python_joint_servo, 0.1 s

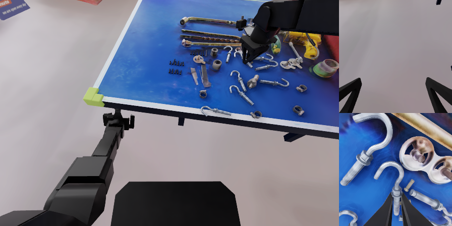R joints -85 34 111 -62 -98 -3 66, 675 -266 12, 2 -1 -100, 43 -90 1, 13. L joints 15 -6 -1 40 -3 2 1, 606 282 -290, 83 11 -55, 1 -98 -18, 99. Torso joints 151. Base. Camera 219 25 407, 50 0 -87, 0 -100 0
right.servo_j([-1.487, 0.585, 1.946, -1.090, -1.716, -0.047, 1.153])
right.gripper.move(0.013)
left.servo_j([0.261, -0.106, -0.014, 0.700, -0.059, 0.039, 0.017])
left.gripper.move(0.099)
torso.move(0.151)
base.move(0.000, 0.000, 0.000)

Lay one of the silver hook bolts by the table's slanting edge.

right.servo_j([-1.490, 0.585, 1.944, -1.106, -1.716, -0.066, 1.180])
right.gripper.move(0.000)
